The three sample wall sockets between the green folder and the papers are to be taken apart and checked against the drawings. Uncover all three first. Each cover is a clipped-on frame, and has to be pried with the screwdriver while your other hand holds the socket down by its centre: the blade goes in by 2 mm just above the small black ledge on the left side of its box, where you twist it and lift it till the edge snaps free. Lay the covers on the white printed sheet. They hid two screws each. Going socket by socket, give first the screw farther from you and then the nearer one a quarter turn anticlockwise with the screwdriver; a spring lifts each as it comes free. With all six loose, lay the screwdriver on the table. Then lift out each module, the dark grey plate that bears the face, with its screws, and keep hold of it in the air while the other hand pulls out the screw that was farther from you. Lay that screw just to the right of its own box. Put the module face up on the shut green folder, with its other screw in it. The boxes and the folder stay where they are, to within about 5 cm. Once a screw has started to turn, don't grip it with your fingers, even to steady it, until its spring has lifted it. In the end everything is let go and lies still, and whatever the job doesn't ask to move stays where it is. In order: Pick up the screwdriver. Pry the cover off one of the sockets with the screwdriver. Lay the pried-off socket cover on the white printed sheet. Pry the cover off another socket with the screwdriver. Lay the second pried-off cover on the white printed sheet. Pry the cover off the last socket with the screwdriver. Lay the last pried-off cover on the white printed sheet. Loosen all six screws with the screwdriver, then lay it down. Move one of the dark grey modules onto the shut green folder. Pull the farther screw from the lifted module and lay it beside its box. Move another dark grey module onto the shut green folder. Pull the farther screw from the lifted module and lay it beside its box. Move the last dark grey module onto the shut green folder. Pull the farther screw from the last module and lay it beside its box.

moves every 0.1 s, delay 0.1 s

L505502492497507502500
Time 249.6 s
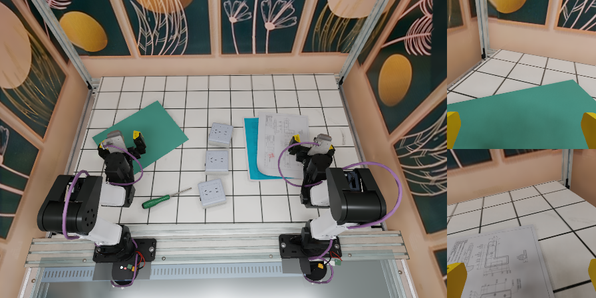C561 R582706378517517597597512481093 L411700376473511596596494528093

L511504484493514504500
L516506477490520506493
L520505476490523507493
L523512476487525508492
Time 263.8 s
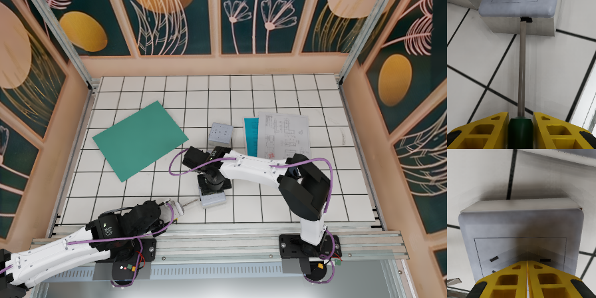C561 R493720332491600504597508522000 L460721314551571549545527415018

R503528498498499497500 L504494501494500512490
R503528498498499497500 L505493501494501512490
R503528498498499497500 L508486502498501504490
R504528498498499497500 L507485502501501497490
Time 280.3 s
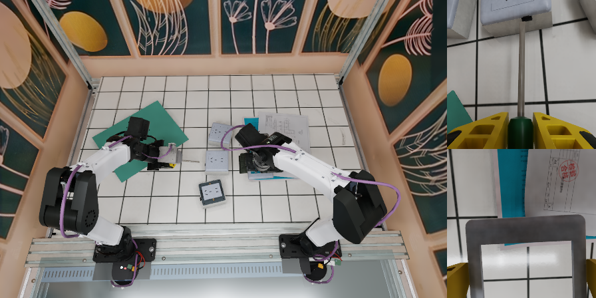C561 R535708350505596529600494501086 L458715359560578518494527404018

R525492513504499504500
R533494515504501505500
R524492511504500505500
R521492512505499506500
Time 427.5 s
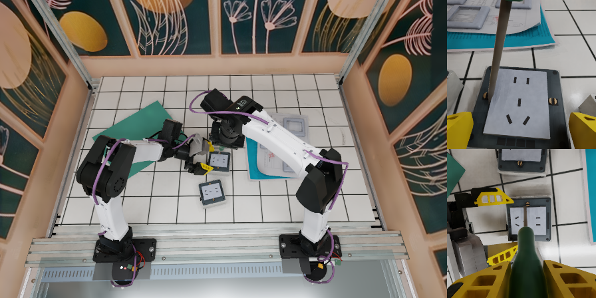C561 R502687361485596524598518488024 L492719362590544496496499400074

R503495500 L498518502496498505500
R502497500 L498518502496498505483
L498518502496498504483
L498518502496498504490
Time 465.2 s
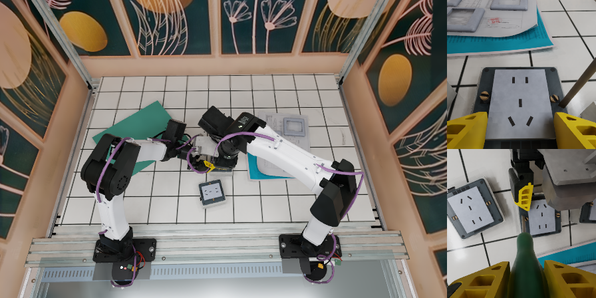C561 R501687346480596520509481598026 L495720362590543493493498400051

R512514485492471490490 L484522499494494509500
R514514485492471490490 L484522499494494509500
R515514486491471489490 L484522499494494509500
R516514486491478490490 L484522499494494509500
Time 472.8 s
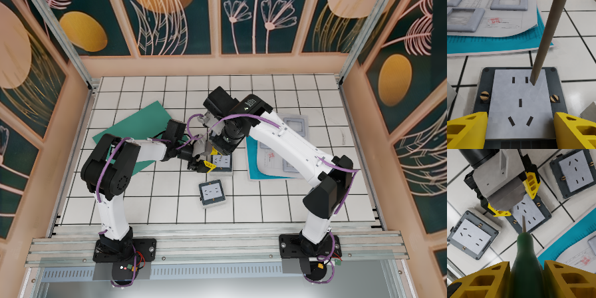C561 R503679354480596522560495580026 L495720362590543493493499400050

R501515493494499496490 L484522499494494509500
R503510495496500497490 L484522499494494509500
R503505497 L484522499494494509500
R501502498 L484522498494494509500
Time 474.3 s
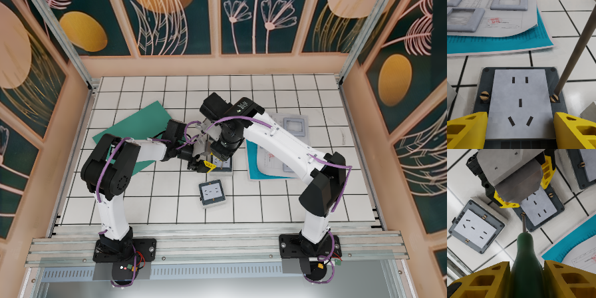C561 R502685351484598514558498581026 L495720362590543493493498400050

L484522498494494509500
L484522498494494509500
L484522499494494509500
L484522498494494509500
L484522498494494509500
L484522499494494509500
R499500501 L484522498494494509500
R499502501 L484522498494494509500
R499503501500500499490 L484522499494494509500
R499504501 L484522499494494509500
R498506501499500499490 L484522499494494509500
R498507502499500498490 L484522498494494509500
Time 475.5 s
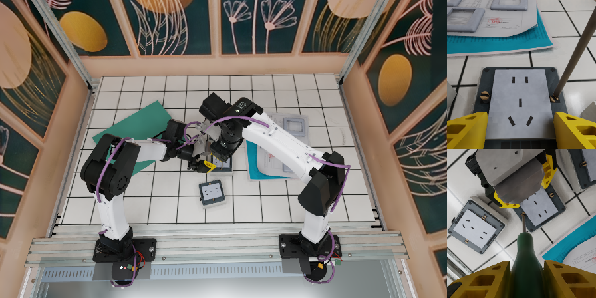C561 R502686351485598514558498581026 L495720362590543493493499400050

R498507502 L484522498494494509500
R498507502 L484522499494494509500
R498507501 L484522499494494509500
R498507502 L484522498494494509500
R499507501 L484522498494494509500
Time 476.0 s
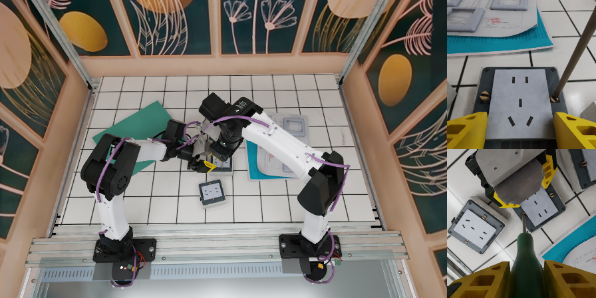C561 R502686351485598513558498581026 L495720362590543493493499400050

R499507501 L484522499494494509500
R499507501 L484522499494494509500
R499507501 L484522498494494509500
R496505504500500500490 L484522498494494509500
R494504506502500501490 L484522499494494509500
R493503508503500502490 L484522498494494509500
R493502508503500502490 L484522498494494509500
R491501509504500503490 L484522499494494509500
R489500511504500504490 L484522499494494509500
R489500511504500504490 L484522498494494509500
R489500511504500504490 L484522499494494509500
R489500511505500504490 L484522498494494509500
R489500512505500504490 L484522498494494509500
R489500511505500504490 L484522498494494509500
R491499509504500504490 L484522498494494509500
R492498509504500504490 L484522499494494509500
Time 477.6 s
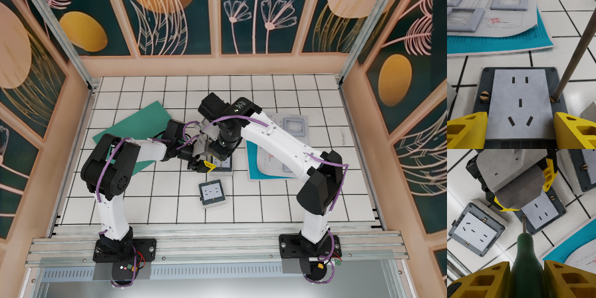C561 R501686352484598514558498581026 L495720362590543493493499400050

R492498509504500504490 L484522499494494509500
R492498509504500503490 L484522498494494509500
R492498509504500503490 L484522499494494509500
R492498508504500503490 L484522499494494509500
R492499508504500503490 L484522499494494509500
R493498508504500503490 L484522498494494509500
R494499507503500503490 L484522498494494509500
R495499506503500502490 L484522498494494509500
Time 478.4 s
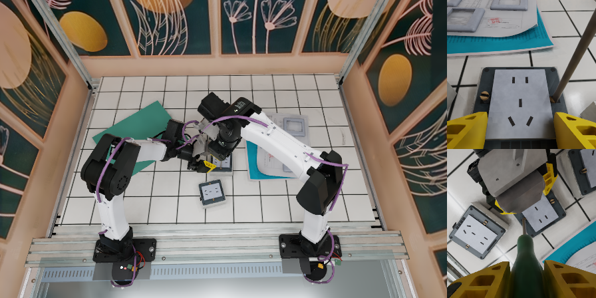C561 R500686353483597515558498581026 L495720362590543493493499400050

R497499505 L484522499494494509500
R499499504 L484522499494494509500
R501499502 L484522499494494509500
R502500501 L484522498494494509500
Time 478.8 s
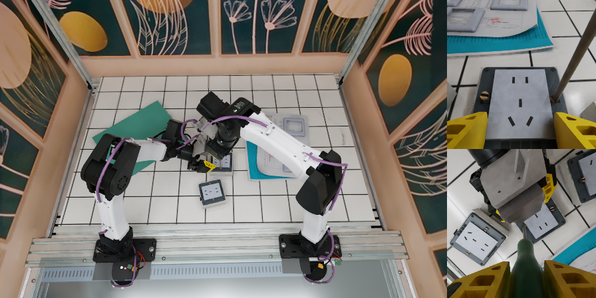C561 R498686354480597516558498582026 L495720362590543493493499400050

R503500500 L484522498494494509500
R504500500 L484522499494494509500
R504500500 L484522498494494509500
R504500500 L484522498494494509500
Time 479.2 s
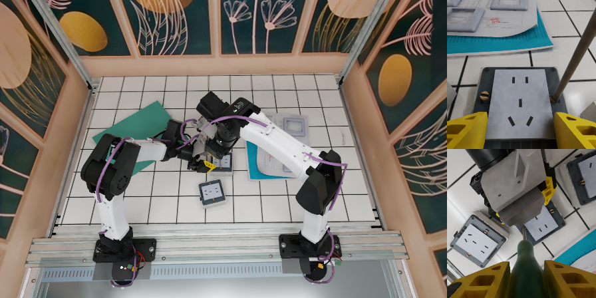C561 R498686354480597517558498582026 L495720362590543493493499400050

R506505498499501497490 L484522499494494509500
R507509497498500495490 L484522498494494509500
R508512496497500494490 L484522498494494509500
R509513496496500494490 L484522499494494509500
R509512496496493494490 L484522499494494509500
R508512495496486494490 L484522498494494509500
R507512494496480494490 L484522498494494509500
R507512495496477494490 L484522499494494509500
R508512495495476495490 L484522499494494509500
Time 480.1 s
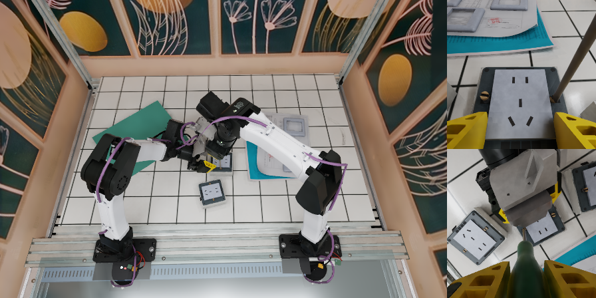C561 R497686354479596515547496588026 L495720362590543493493499400050

R508511496495475495490 L484522498494494509500
R508511496494475495490 L484522498494494509500
R508511496495474495490 L484522498494494509500
R508511496495473495490 L484522499494494509500
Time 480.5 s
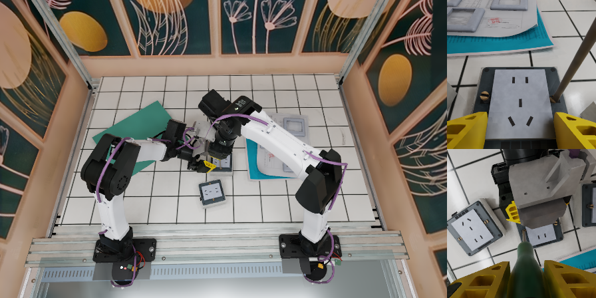C561 R497686353475596510525496597026 L495720362590543493493499400050

R508511495495473495490 L484522499494494509500
R508510496495473494490 L484522498494494509500
R508510497495474495490 L484522498494494509500
R508510497495474495490 L484522499494494509500
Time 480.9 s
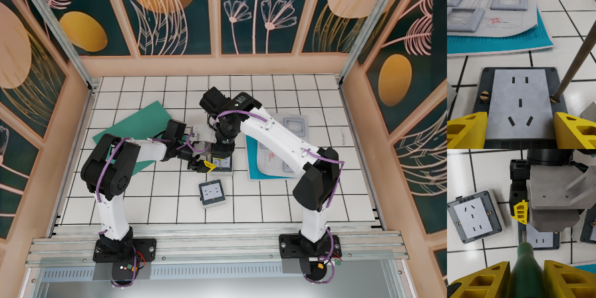C561 R497686353474596504501496600026 L495720362590543493493499400050

R508510497495474495490 L484522499494494509500
R509510497496473496490 L484522498494494509500
R509509497496473496490 L484522498494494509500
R511510495497473497490 L484522498494494509500
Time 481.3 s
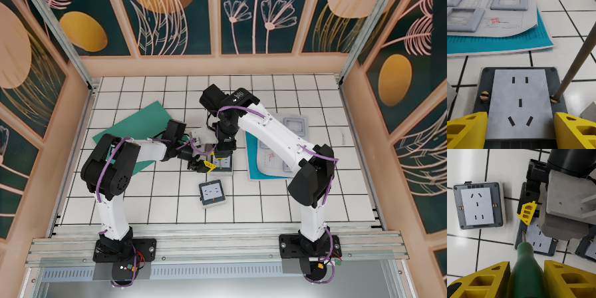C561 R497686352474597497476497597026 L495720362590543493493499400050

R512510494498474498490 L484522498494494509500
R512510495498480498490 L484522498494494509500
R511509496497488498490 L484522499494494509500
R509509497497493497490 L484522499494494509500
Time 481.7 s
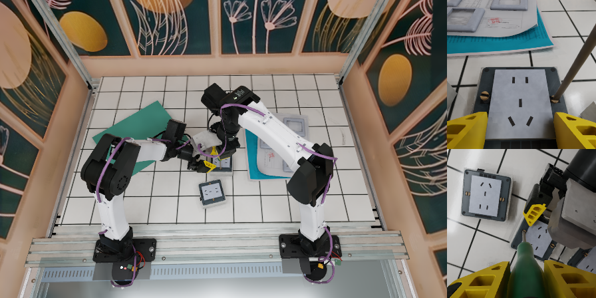C561 R498686351474596492456495590026 L495720362590543493493499400050

R509510498497496497490 L484522498494494509500
R509510498497498496490 L484522498494494509500
R508510498497498496490 L484522498494494509500
R508510499497499496490 L484522499494494509500
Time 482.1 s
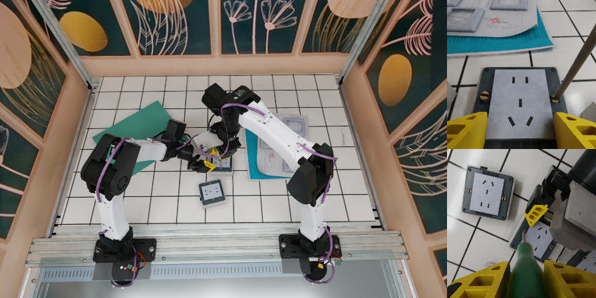C561 R498686351474596492453495588026 L495720362590543493493499400050

R508510499497499496490 L484522499494494509500
R508510499497499496490 L484522498494494509500
R508509499497499496490 L484522498494494509500
R508510499497499496490 L484522498494494509500
R505506501496506497490 L484522498494494509500
R502503504496513497490 L484522499494494509500
R501498503497513499490 L484522498494494509500
R501493502498510500490 L484522498494494509500
R503487500500507502490 L484522498494494509500
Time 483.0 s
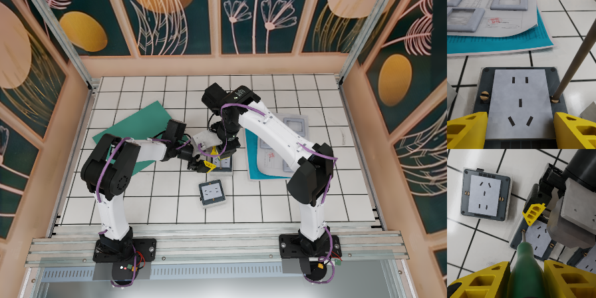C561 R498686352474596493459495591026 L495720362590543493493499400050

R504481498501505503490 L484522499494494509500
R505477497502504504490 L484522499494494509500
R506472495503503505490 L484522498494494509500
R506473495503503505490 L484522498494494509500
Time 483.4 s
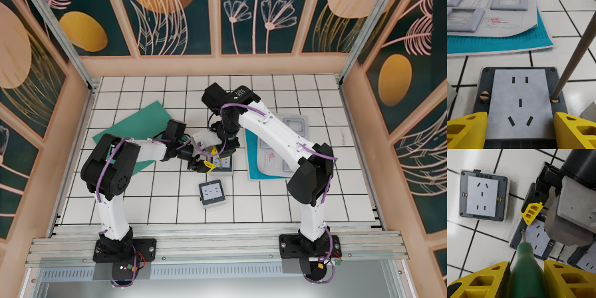C561 R498686352474596494460495592026 L495720362590543493493499400050

R506473495503503505490 L484522499494494509500
R506473495503503505490 L484522498494494509500
R506473495503503505490 L484522498494494509500
R506474495503503504490 L484522498494494509500
R505476496503502504490 L484522498494494509500
R505485492 L484522498494494509500
R505496490495501499490 L484522498494494509500
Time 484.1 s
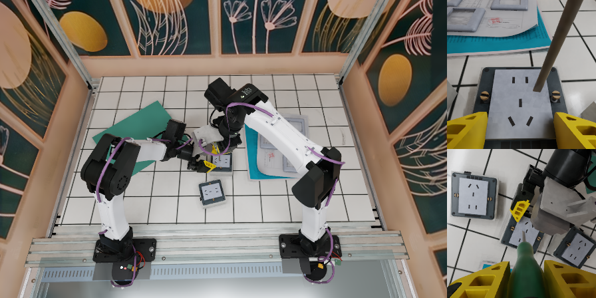C561 R498679354469595502462485591026 L495720362590543493493499400050

R505504490493500498490 L484522498494494509500
R504506491493500498490 L484522498494494509500
R503506491494500498490 L484522498494494509500
R501505492495499498490 L484522498494494509500
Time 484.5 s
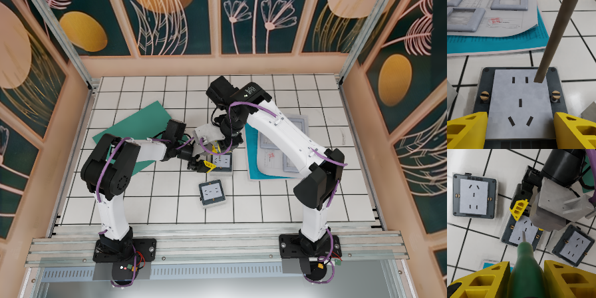C561 R499678353469595502463486592026 L495720362590543493493499400050

R500505494496499499490 L484522498494494509500
R499504496 L484522498494494509500
R498504499 L484522498494494509500
R498504500 L484522498494494509500
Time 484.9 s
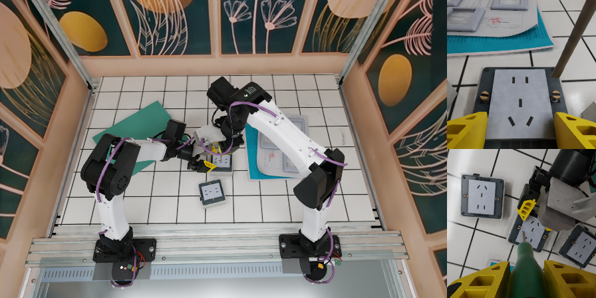C561 R500678352469595499463489592026 L495720362590543493493499400050

R498504501 L484522498494494509500
R498504501 L484522498494494509500
R499503501 L484522498494494509500
R499502501 L484522498494494509500
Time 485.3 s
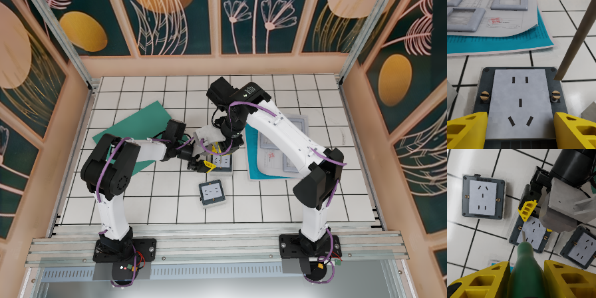C561 R500679352469595498463490592026 L495720362590543493493499400050

L484522498494494509500
L484522498494494509500
L484522498494494509500
R502499497500508500490 L484522498494494509500
R504498493499515501490 L484522498494494509500
R506498490499522501490 L491514499496497506500
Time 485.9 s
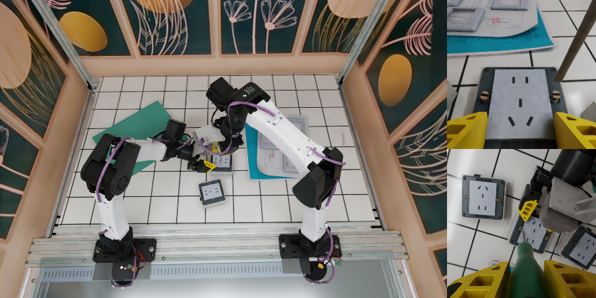C561 R500679351470595497465492593026 L495720362590543493493499400050

R507494488501526502490 L498506499498499502500
R504487489504527504490 L498502500499499501520
R502485492505529504490 L499498500500500500520
R499488494505530504490 L498490501500499501518
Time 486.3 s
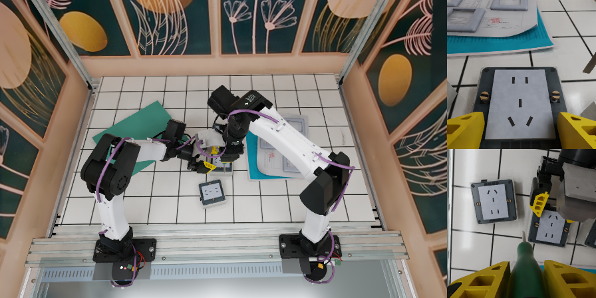C561 R502680346471596499486497599026 L495720362590543493493499400063

R498491495504530503490 L498483501500499501506
R496493495504530503490 L498477501
R494492496504531504490 L498470501
R492492496505531504490 L486464501
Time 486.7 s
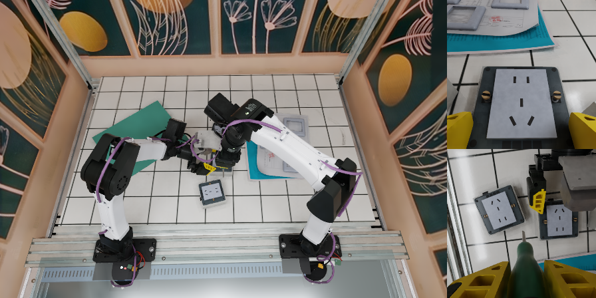C561 R500680342472596504512499599026 L495720362589545493494497400074

R491491496505532504490 L476458502
R491492496505532504490 L475452490505499497500
R491492496505532504490 L478449479507498497500
R492492498506531504490 L488454462508497497500
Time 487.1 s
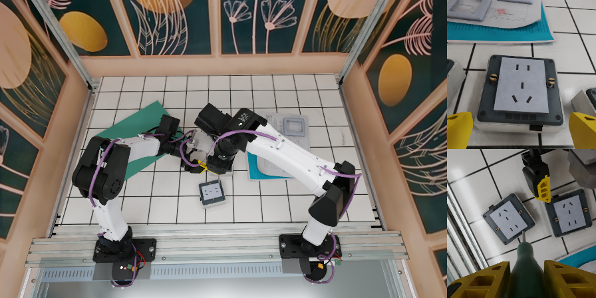C561 R496680337474596510537500593026 L488715362587549496499494400074

R492492499506530504490 L493464453507496497500
R494491502507525504490 L497475461505496497500
R494491503506525505490 L498478467506494495500
R492492503506526504490 L497477471509491494500
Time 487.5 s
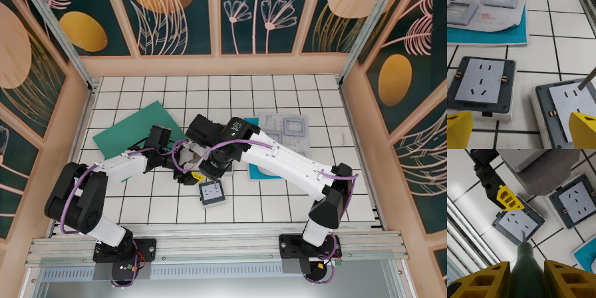C561 R494680333478596515559501581026 L484709346586551501504495400074

R492492504506522504490 L497478475509492493500
R493494507507518503490 L497476475510491490500
R496499511506516502490 L495479476511489489500
R498501512506513501490 L495482477509490489500
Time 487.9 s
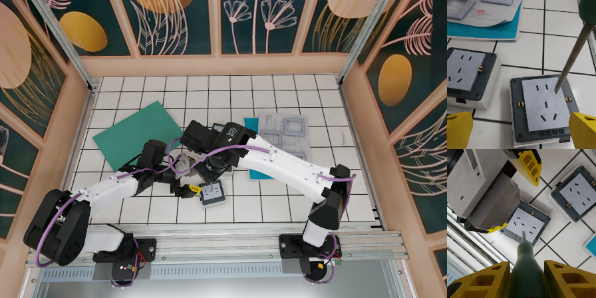C561 R492679332479596519570502571026 L481709336585551509512497401074

R499503514506509501490 L501485484510491488500
R499504516507506502490 L506489493510492487500
R499504515507504501490 L507491496509494489500
R499504514507503501490 L511487504510496489500
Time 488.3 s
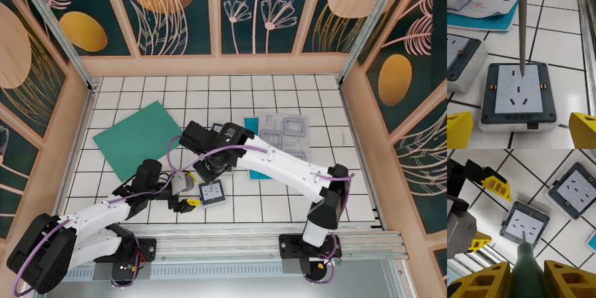C561 R491680333480596520575502567026 L480714327586549517521497402074

R500502513507503501490 L515481512512498489500
R500502512507503501490 L516484511511499490500
R501501512506503500490 L513484508509500491500
R501500512506503501490 L512481507510500491500
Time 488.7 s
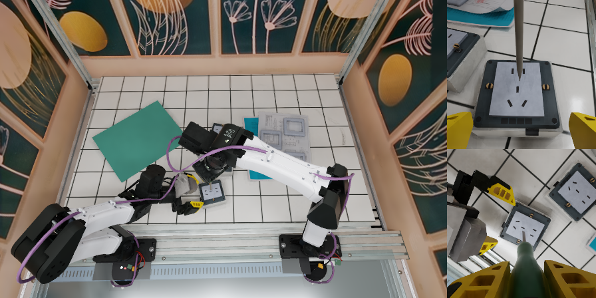C561 R491681333479596520575502567026 L482717328586548520524497403074

R501499511506503501490 L511481507510501491500
R501499508504503501490 L511484506509501492500
R501497505503502501490 L511486505508501492500
R501495502 L511485504508501492500
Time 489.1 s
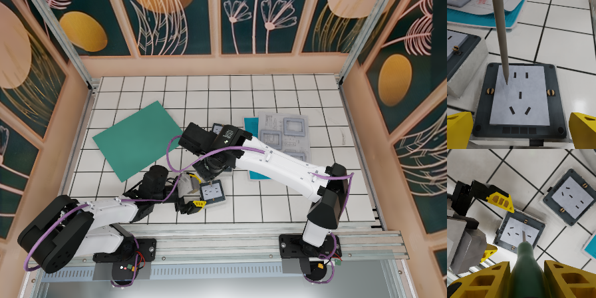C561 R491682336480595525576499565026 L484718329586547521525499403074

R501496500 L511484504509502492500
R501496499 L509481504509502492500
R501496499 L507480503509502492500
R501497499 L506478503508501492500
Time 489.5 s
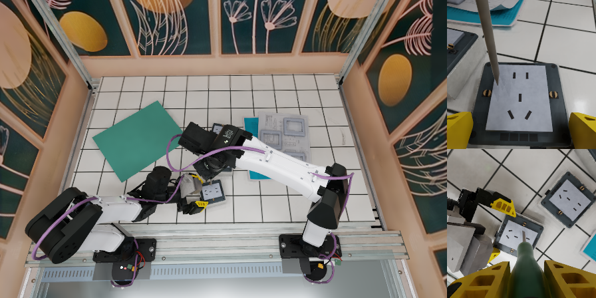C561 R491682336480595526576498564026 L485720330586547521525499403074

R501497499 L506479502508502492500
R501497499 L505480501507502492500
R501498498 L505480501507502492500
L505481501507502493500
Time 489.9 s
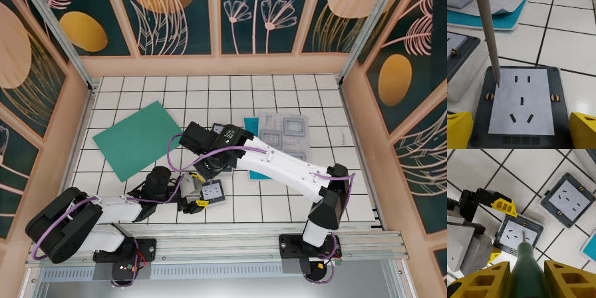C561 R491681336480594526577499564026 L486719330586546523525500403074

L505483501506502494500
L504486500504502495500
L502492499502502497500
L501498498
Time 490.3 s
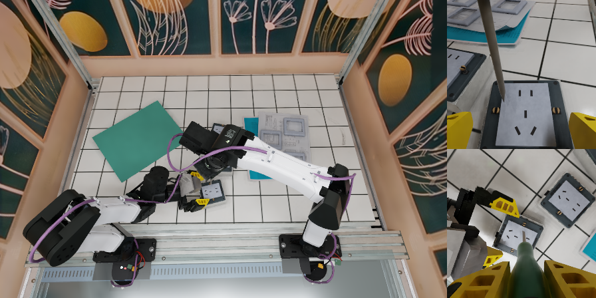C561 R491681336479594526577499564026 L487715331588540524525504403074

L500501498
L500502499
L499502499
hold
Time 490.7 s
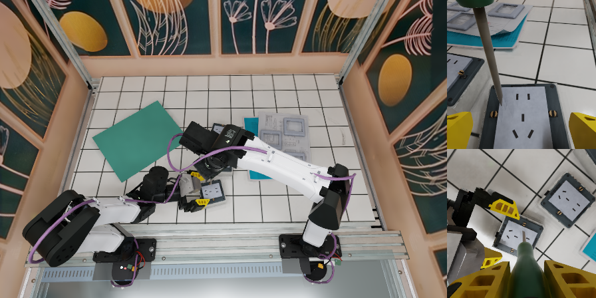C561 R491681336479594526577499564026 L487714330589539523523504403074

hold
R498503503499497500490 L499507500498499502500
R496506506499495500490 L498512499496499503500
R494507507499495500490 L498516499495499504500
R492508507499496500490 L498520499494499505500
R490508505499496500490 L498520500494499505500
R490508504499497500490 L499518501494499505500
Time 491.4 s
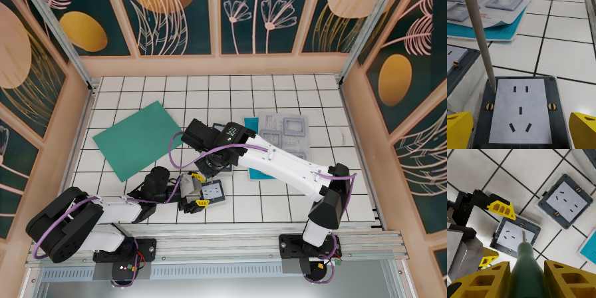C561 R492681337479594526576499565026 L487717330588542522524501403074

R490507504 L500514502496499504500
R490507504 L500510502497499503500
R490507504 L498511501496499504500
R490507504 L495515499495498505500
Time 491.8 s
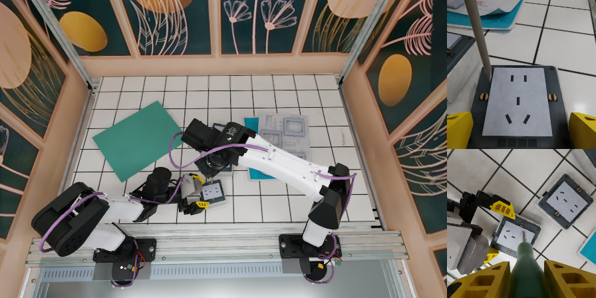C561 R492681337479594525575499566026 L486720329587544521523499403074

R491506504 L495516498494498506500
R492503504 L495516498494498506500
R495498503 L495516498494498506500
R497497502 L495516498494498506483
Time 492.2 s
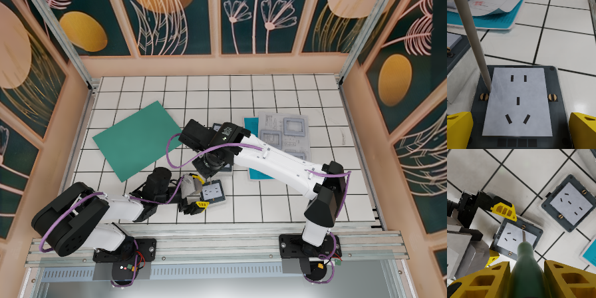C561 R490684338479595524574499567026 L486720329587544521523499403074

R499498501 L495516498494498506483
L495516498494499506490
L495515497494499505500
L495515497494499505500
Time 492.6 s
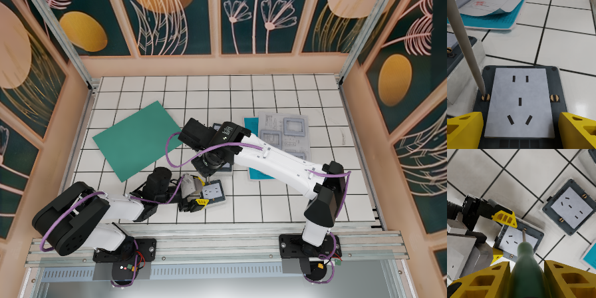C561 R489683339478595524574500567026 L487720330587545521524499403058

L495515497494499505500
L495515496494499506487
L494515496494499506487
L494515496494499506493
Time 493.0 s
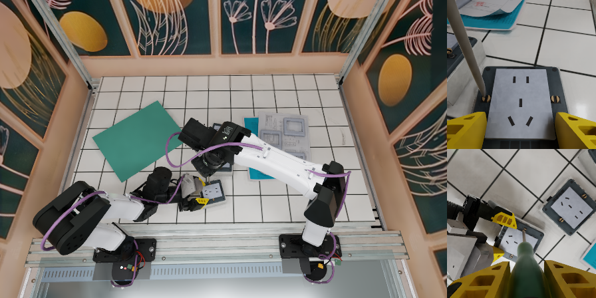C561 R489683339478595524574500567026 L487720330587544521524499403052

L495514497494499505495
L495514496495499505495
L495514496495499505495
L492517494494499506505
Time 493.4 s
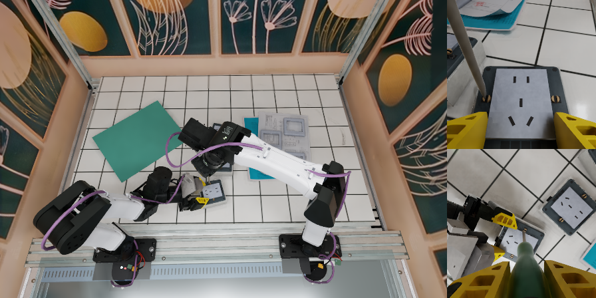C561 R489683339478595524574500567026 L487720330587544521524499403050

L491519493493498507500
L489521492492498508500
L488523490491498509500
L486526489490498510500
L486527488489498510500
L486527488489498510500
L486527487489498510500
L486527487489498510500
L486527487490498510500
L486527488489498510500
L486527488489498510500
L486527488489498510500
L486527487490498510500
R500502500 L486527487489498510500
R500503501 L486527487489498510500
R500504501 L486527488489498510500
R500504502500500499490 L486527488489498510500
R500504501 L486527488489498510500
R500504501 L486527487490498510500
R500504501 L486527487489498510500
R500504501 L486527487489498510500
R500504501 L486527488490498510500
R500504501 L486527487489498510500
R500504501 L486527488489498510500
R500504500 L486527488490498510500
R500503500 L486527488489498510500
L486527487490498510500
L486527488489498510500
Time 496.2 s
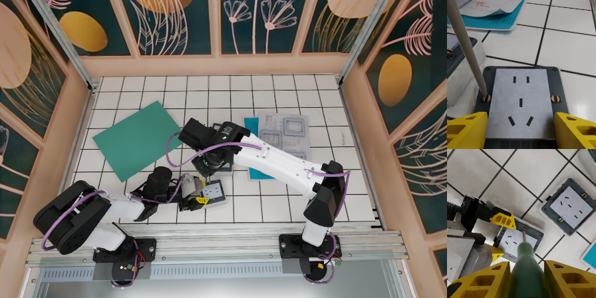C561 R490684339479595524574499567026 L487720330587544521524499403050

L486527487489498510500
L486527488489498510500
R500501500 L486527487489498510500
R500502500500500499490 L486527488489498510500
R499503500 L486527487489498510500
R499504500 L486527487489498510500
R499504500499500499490 L486527487489498510500
R499503500 L486527488490498510500
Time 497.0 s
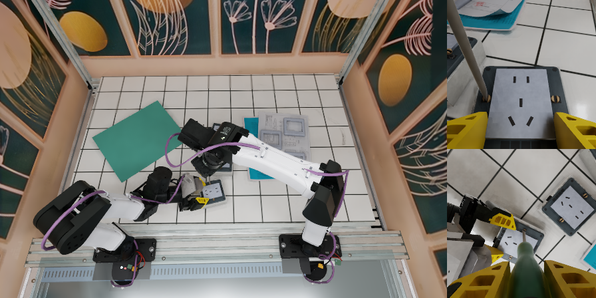C561 R489685339480595524574499567026 L487720330587544521524499403050

R499505500499500498490 L486527488489498510500
R499505500 L486527488490498510500
R499504500 L486527488490498510500
R499504500 L486527487489498510500
R499504500 L486527488489498510500
R499504500 L486527488490498510500
R500504500 L486527487489498510500
R500504500 L486527487489498510500
R500504500 L486527488489498510500
R500504500 L486527488490498510500
R504509498498500496490 L486527487489498510500
R509513495496500493490 L486527487489498510500
R509513495496493493490 L486527488490498510500
R508513495497485494490 L486527488490498510500
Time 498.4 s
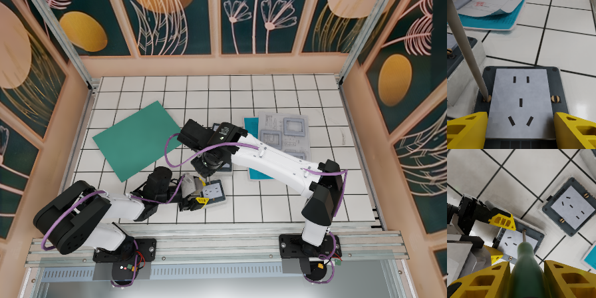C561 R489686339480595524574499567026 L487720330587544521524499403050

R508513494497479494490 L486527488489498510500
R509513494496476494490 L486527488489498510500
R509513494496474494490 L486527488490498510500
R509513494496473495490 L486527487490498510500
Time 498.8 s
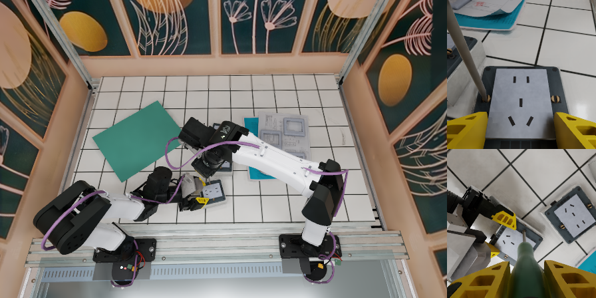C561 R489686339477595520561498579026 L487720330587544521524499403050

R509513493497472495490 L486527487489498510500
R509513493497472495490 L486527488489498510500
R509513493497472495490 L486527488490498510500
R509512493497472495490 L486527488490498510500
